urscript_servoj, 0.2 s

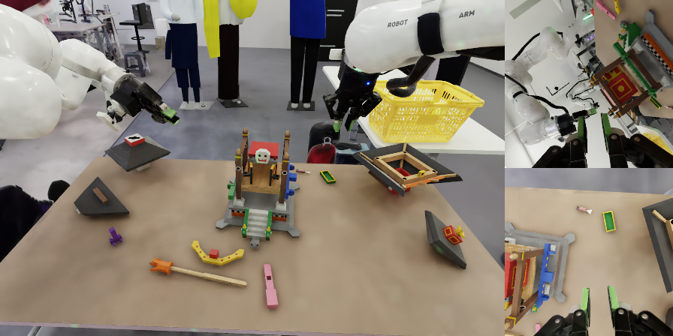R joints 25 -8 -3 -116 -7 122 20, 539 -200 270, 25 0 -97, 14 -99 3, 25. L joints -5 35 18 -76 -68 56 -119, 565 239 267, -50 -83 -23, 46 -3 -89, 23. Camera -101 18 577, 82 1 -57, 3 -100 2
servoj([0.4422, -0.1383, -0.0511, -2.0295, -0.1158, 2.1350, 0.3431]) # right
rq_move(181) # right
servoj([-0.0901, 0.6158, 0.3167, -1.3236, -1.1903, 0.9725, -2.0815]) # left
rq_move(188) # left

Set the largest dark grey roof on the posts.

servoj([0.4166, -0.1050, -0.0953, -2.0072, -0.0749, 2.1178, 0.2209]) # right
